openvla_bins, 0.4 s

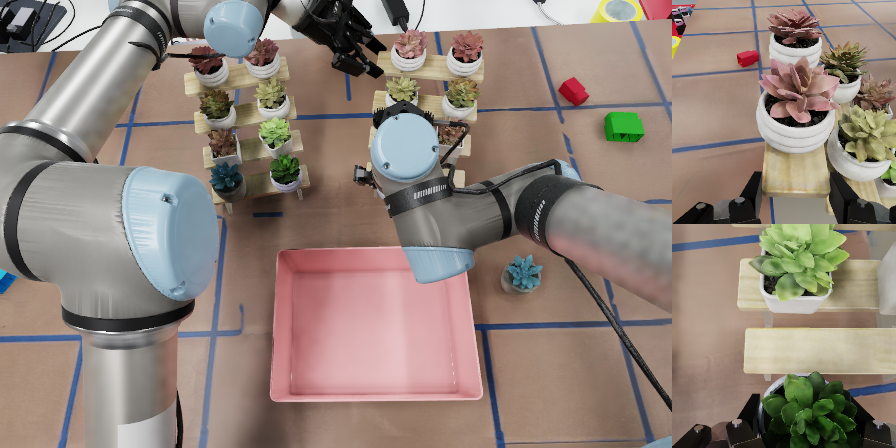R 106 -72 800, 9 5 99, 99 10 -9, 62. L 81 -306 818, 79 35 51, -14 91 -40, 51. Camera 802, -4 -41 -91

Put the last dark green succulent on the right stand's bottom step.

127 118 142 128 128 128 65 128 128 128 128 128 128 33
